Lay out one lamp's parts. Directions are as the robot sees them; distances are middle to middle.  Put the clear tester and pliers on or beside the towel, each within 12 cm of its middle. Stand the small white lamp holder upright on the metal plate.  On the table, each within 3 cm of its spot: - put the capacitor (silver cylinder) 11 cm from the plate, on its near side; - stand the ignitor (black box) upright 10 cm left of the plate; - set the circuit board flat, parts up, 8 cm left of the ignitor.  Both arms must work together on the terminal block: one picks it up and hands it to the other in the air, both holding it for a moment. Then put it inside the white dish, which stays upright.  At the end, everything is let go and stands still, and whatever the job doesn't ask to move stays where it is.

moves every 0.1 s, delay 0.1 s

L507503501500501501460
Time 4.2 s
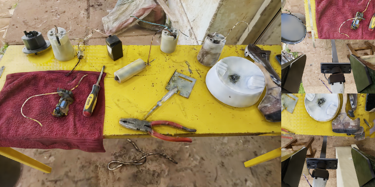C557 R588547315497588547600500507087 L411549306497590544600501504087

L514506502501502501460
L526511504501505502473
L535511505502506502500
L529505504503504502500
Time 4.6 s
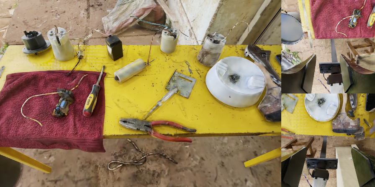C557 R588547315497588547600500507087 L415553307499591541600501500047

L528505505504503502500
L529507505503503502500
L535510505503505501500
L525505504503503501500
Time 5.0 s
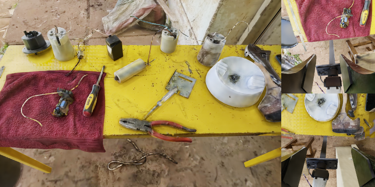C557 R588547315497588547600500507087 L426557308502592539600502491047

L524507506503502501500
L527509507503503501500
L535515508501505501500
L527512507501503501500
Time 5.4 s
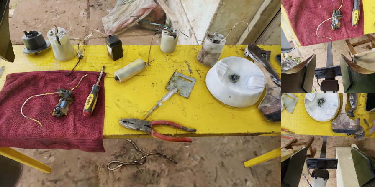C557 R588547315497588547600500507087 L437561309505592539599502483047

L526514509500503502500
L529518510499503502500
L536522511498505503500
L529519509498503502500
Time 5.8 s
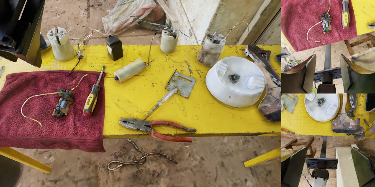C557 R588547315497588547600500507087 L449566311508592537597502474047

L529515511500503501500
L531512511502504501500
L539511512502506501500
L531509511502504501500
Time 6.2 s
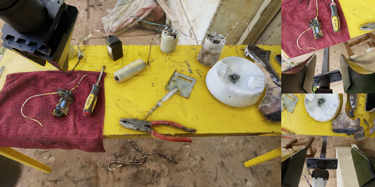C557 R588547315497588547600500507087 L459572312510593535594502467047

L530509512502504500500
L532507513503504500500
L540509513503506500500
L533507511502504500500
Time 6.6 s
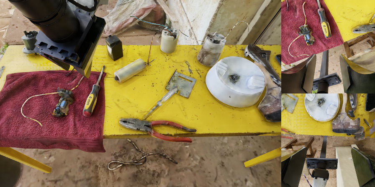C557 R588547315497588547600500507087 L469577314512594532591502460047

L532508511502504500500
L533508511502504500500
L541510512502506500500
L534509510502505500500
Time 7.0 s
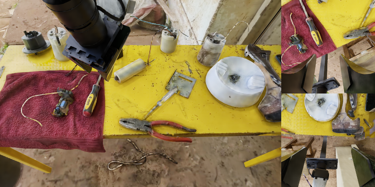C557 R588547315497588547600500507087 L480581316514594530588502453047

L533509509501506499500
L535509508501507499500
L543510508500509498500
L538510505500509498500
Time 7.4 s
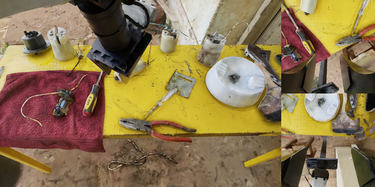C557 R588547315497588547600500507087 L490586318516594529585502447047

L537513502498509499500
L538515501497510500500
L542516501496511501500
L543520498495512502500
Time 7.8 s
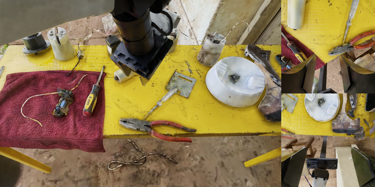C557 R588547315497588547600500507087 L502590320518594527581502441047

L538519496495512502500
L532516495495511502500
L524513494495509502500
L518514493494507503500
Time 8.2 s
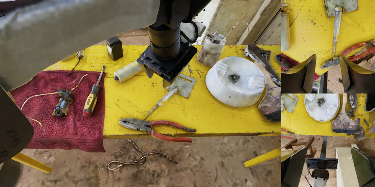C557 R588547315497588547600500507087 L514596322521594526575501434047

L512515492494506504500
L508517491494505504500
L505516490494505504500
L504513491494504504500
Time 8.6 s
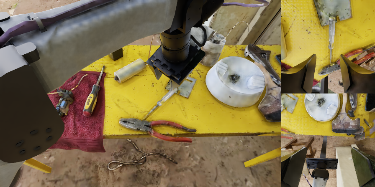C557 R588547315497588547600500507087 L520599324521595524573501431047

L504509492495504503500
L502510491495503503500
L499512489494503504500
L499514490494503504500
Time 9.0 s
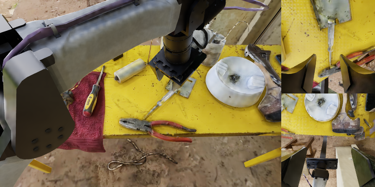C557 R588547315497588547600500507087 L521601324520595523572501431047

L499514491494503504500
L499511490495503504500
L500507491495503503500
L500504491496503502500
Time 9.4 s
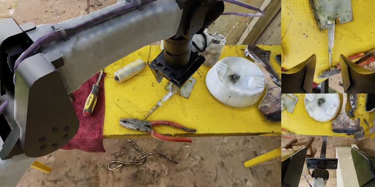C557 R588547315497588547600500507087 L521604324519596521572501431047

L499505491496503502500
L498506490496503503500
L498506489495503503500
L498506489495502503500
L499506490496502503500
L499505490496502502500
L499506490496502502500
L499506490496502503500
L498506489495502503500
L498506489495502503500
L499506490496502502500
L499506490496502502500
L498506490496502503500
L497506489495502503500
L498506489495502503500
L498506489495503503500
L499506490496502502500
L499506490496502502500
L498506490496502503500
L498506489495502503500
L498506489495502503500
L498506490496502503500
L499506490496502502500
L499506490496502502500
L498506489495502503500
L497506489495502503500
L498506489495502503500
L499506490496502502500
L499505490496502502500
L498506490496502503500
L497506489495502503500
L498506489495502503500
L498506489495502503500
L499505490496502502500
L499505490496502502500
L499506490496502502500
L498506489495502503500
L498506489495502503500
L498506489495502503500
L499505490496502502500
L499505490496502502500
L499506490496502502500
L498506489495502503500
L498506489495502503500
L498506489495502503500
L499505490496502502500
L499505490496502502500
L499506490496502502500
L498506489495502503500
L498506489495502503500
L498506489495502503500
L499505490496502502500
L499505490496502502500
L499505490496502502500
L498506489495502503500
L498506489495502503500
L498505491496502502500
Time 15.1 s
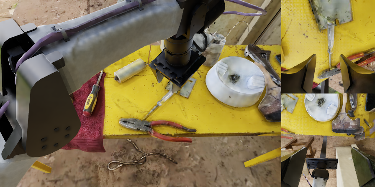C557 R588547315497588547600500507087 L521604324519596521572501430047

L499505492496502502500
L499505493497502502500
L499505493497502502500
L499505493497502502500
L499505493497502502500
L499505493497502502500
L499505493497502502500
L499505495497501502500
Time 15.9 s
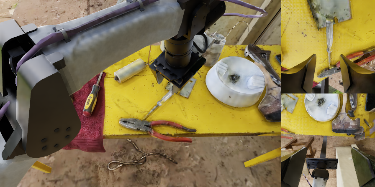C557 R588547315497588547600500507087 L521604323518596520571501430047

L499503497
hold
L500498500
L501497501
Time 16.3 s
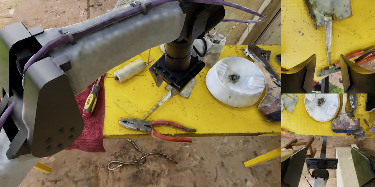C557 R588547315497588547600500507087 L520606322516597517571501429047

L501497501
L503504503501500498500
L505511504
L505520504501499498500
L507523506501498497500
L507524507502497496500
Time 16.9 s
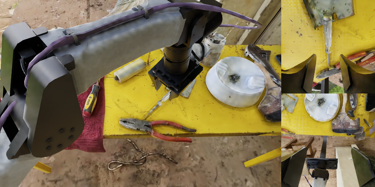C557 R588547315497588547600500507087 L520610321515598515570501429047

L509520508503497495500
L509519508503497495500
L510515509504497495500
L510511509504497495500
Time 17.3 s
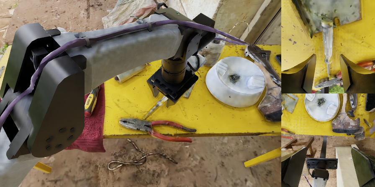C557 R588547315497588547600500507087 L519618320514598514570500429047

L508509508503497495500
L507508507503497496500
L507508507503497496500
L507507507503497496460
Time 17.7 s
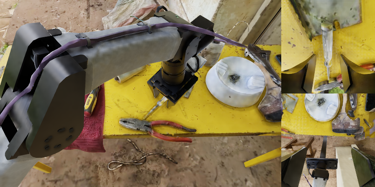C557 R588547315497588547600500507087 L520619321515598515571500429046

L507507507503497496460
L506505507503496497470
L505505507503496497486
L505506507503496497486
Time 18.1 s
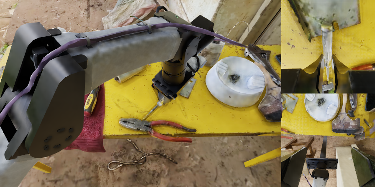C557 R588547315497588547600500507087 L520619321516598515570499429016

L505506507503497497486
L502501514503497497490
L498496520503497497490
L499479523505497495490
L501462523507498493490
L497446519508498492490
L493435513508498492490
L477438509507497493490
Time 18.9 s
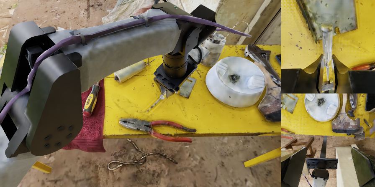C557 R588547315497588547600500507087 L522614324519596519571499429016

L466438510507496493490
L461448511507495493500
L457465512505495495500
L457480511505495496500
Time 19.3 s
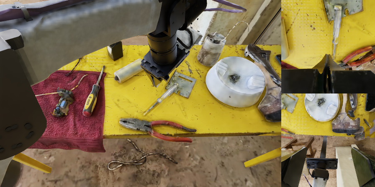C557 R588547315497588547600500507087 L514603324521595521572499431000

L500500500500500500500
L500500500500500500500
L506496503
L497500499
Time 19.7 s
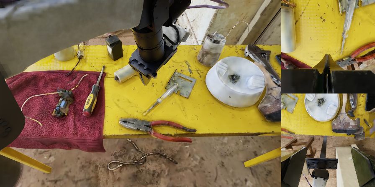C557 R588547315497588547600500507087 L506602325519596521574500433000

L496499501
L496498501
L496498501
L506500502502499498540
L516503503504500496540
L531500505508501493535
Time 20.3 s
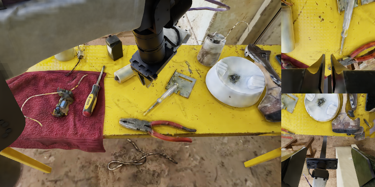C557 R588547315497588547600500507087 L507602324519596520574500432025

L543498509512501491506
L538498511511500491500
L528512511509498493500
L519520513507496495500
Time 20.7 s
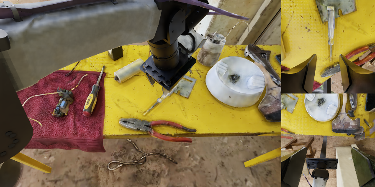C557 R588547315497588547600500507087 L517603322526594524569499428045

L513525512506496496500
L509526511505496497500
L508522511505496497500
L507515512506496497500
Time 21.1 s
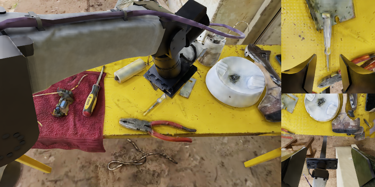C557 R588547315497588547600500507087 L519610322527593524569499428045

L507512513506496497500
L505511512505496497500
L505511511505496498500
L504509510505496498500
